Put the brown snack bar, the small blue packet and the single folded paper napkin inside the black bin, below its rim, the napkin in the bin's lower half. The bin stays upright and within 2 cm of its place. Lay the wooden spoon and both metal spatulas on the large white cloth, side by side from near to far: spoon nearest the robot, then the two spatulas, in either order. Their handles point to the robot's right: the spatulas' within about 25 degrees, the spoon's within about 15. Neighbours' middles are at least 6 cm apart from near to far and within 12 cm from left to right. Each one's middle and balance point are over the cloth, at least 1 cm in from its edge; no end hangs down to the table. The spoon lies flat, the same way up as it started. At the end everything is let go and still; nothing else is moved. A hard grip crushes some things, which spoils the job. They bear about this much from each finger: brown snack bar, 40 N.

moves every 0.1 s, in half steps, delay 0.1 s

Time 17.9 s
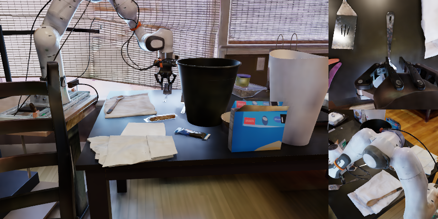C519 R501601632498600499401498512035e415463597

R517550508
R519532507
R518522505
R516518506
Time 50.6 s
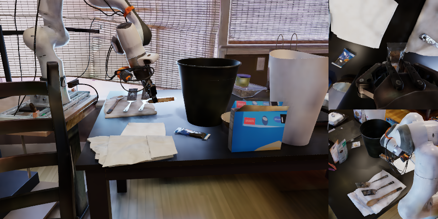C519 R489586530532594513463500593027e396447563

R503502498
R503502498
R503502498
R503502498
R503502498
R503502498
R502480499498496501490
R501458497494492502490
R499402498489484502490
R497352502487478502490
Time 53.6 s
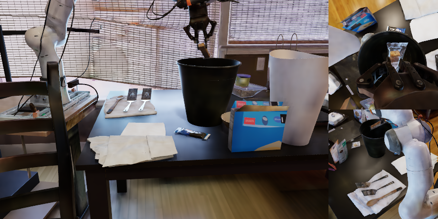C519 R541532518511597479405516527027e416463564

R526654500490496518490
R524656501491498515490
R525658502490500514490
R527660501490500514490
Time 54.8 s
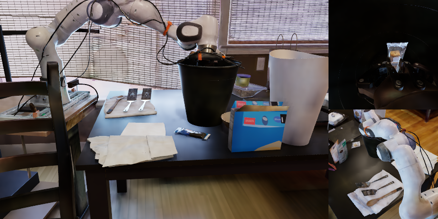C519 R542580517492595470403500526027e433491564

R512510507
R510514508
R509516506500500500524
R506512506500500500524
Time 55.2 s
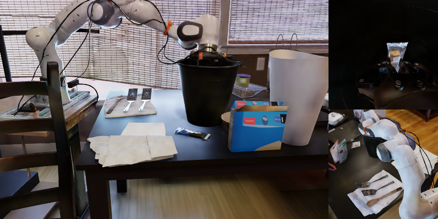C519 R543580517492595470403500526027e433492564

R505506504500500500524
R504500502500500500517
R500498500502500499507
hold
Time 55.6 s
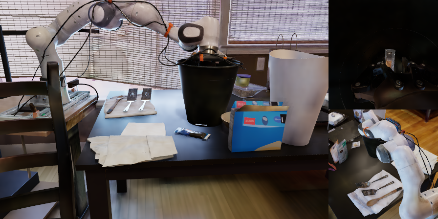C519 R544581518492595470403500526051e434494564

hold
hold
hold
hold
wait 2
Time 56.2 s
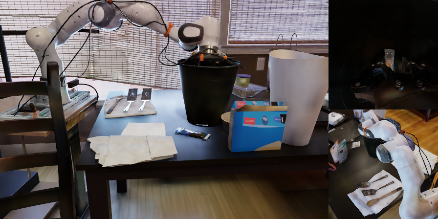C519 R544581517492595470403500526051e434494564

hold
R498500504
R499500506
R499498503
R499498503
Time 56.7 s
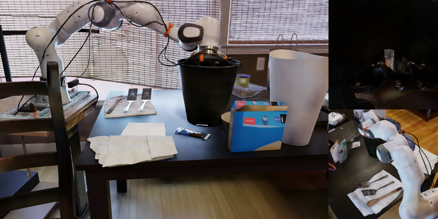C519 R543582517492595470404500526051e434494564

hold
hold
hold
hold
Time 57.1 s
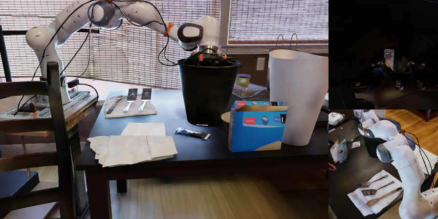C519 R543581517492595470404500526051e434493564

hold
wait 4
R501478502501500497500
R501456504501500494500
R499402510505500490500
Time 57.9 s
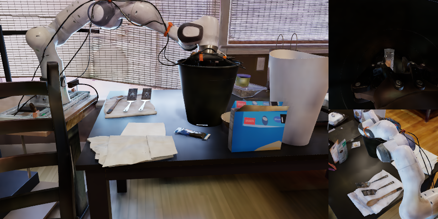C519 R544580518493595470403501526051e433491564

R495358515509498485500
R490322521511498481500
R485308524512498478500
R469310518513498477500
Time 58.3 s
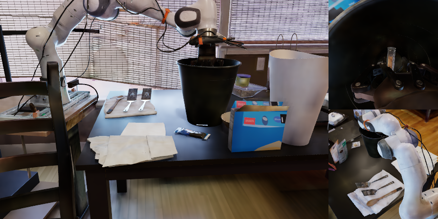C519 R546556520503596474404510525051e427478565

R456320510513498477500
R436372490515520471500
R422418472514544467500
R401470455514564462507
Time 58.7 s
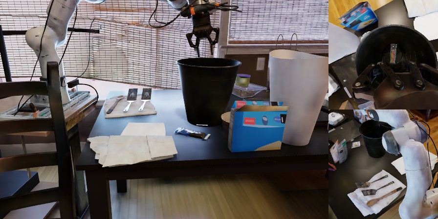C519 R541530519517596479408524532051e414461565

R386500443515574461507
R374516439514580460509
R367518436516582459500
R366514437515582457507
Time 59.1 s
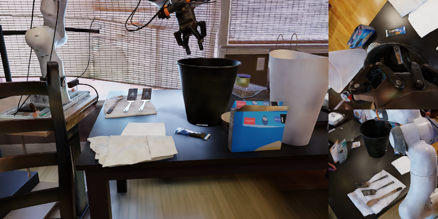C519 R527531508529593476434537565061e399449566

R367510439515580457500
R375508441513580458507
R382508444513578458500
R399514449513578458506
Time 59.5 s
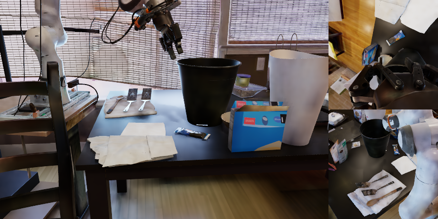C519 R509533496538587469475542587069e385442566

R416522452512578456500
R440546456517572460505
R458570458521564462500
R498608468528546470500
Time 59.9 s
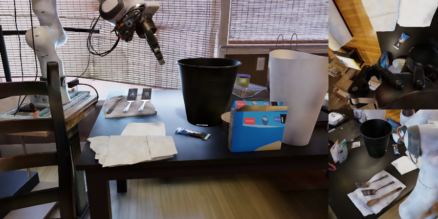C519 R496540490542582461518534592075e381440565

R536640474530528476500
R572666482528518481500
R594682484528510484500
R607684485526508485500
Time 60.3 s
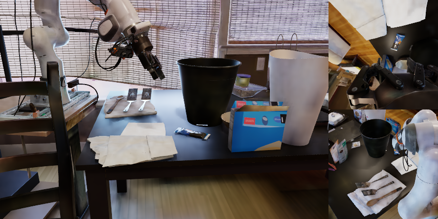C519 R498557491547582468532518593075e388444560

R615676482526506485500
R609652476523506485500
R602630476521506484500
R583596474516504487500
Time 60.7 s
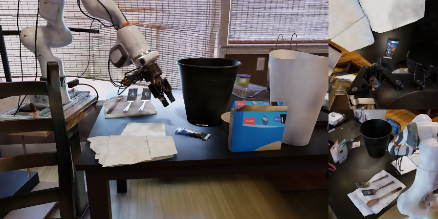C519 R509584493551583479535502594075e402458545

R568568477511504491500
R551538476506502494500
R541520478
R532510479
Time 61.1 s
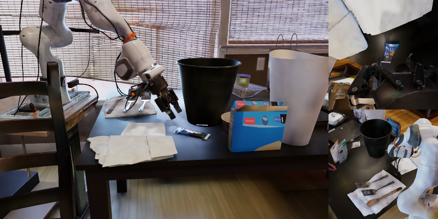C519 R515592493553583481536497593075e407466538

R526508481
R523508480
R521510481
R518510483
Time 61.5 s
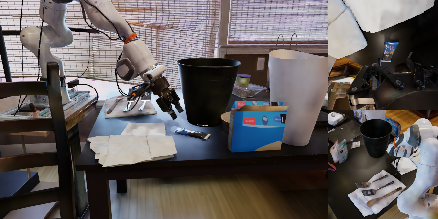C519 R516591492554582481537497593075e408468537

R514510488
R508506495
R504502499
hold
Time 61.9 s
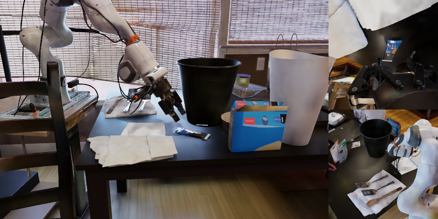C519 R518593490555582481537497593075e409470536

R497496502
R495498503
R494498502
R494498502
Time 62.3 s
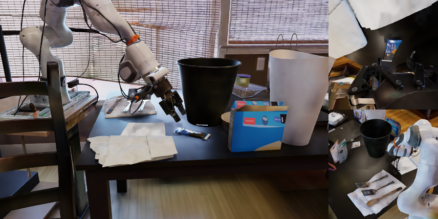C519 R518593490554582482537497593075e409470536

R494496502
R494496502
R494496502
R494496502
R501512502
R506528501
R512548500
R518564495
R526572492
R534572487
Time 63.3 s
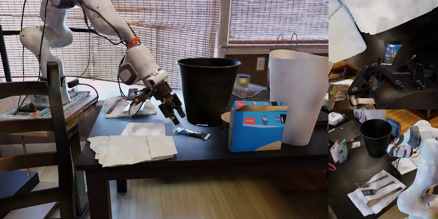C519 R518599491553583483536496593075e410473535

R535562484497502495500
R534552483494502494500
R530536483494502494500
R525522486494500494500
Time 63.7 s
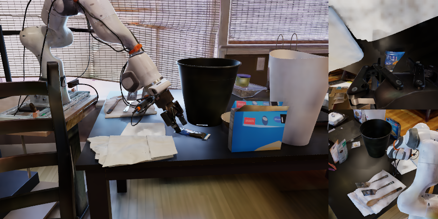C519 R520606490552584484537495593075e413478533

R521514489494500494500
R519508490494500494500
R518508491495502496500
R516510492495502496500
